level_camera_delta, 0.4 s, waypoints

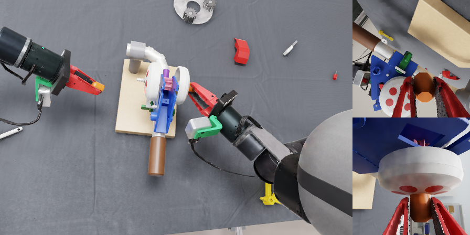R 169 515 256, -65 19 73, 1 -97 26, 20. L -51 562 261, 86 49 -14, -15 52 84, 19. Camera 700, 22 92 33, 97 -24 0

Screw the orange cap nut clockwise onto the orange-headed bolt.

R498499498499499501480 L523476504487490468481
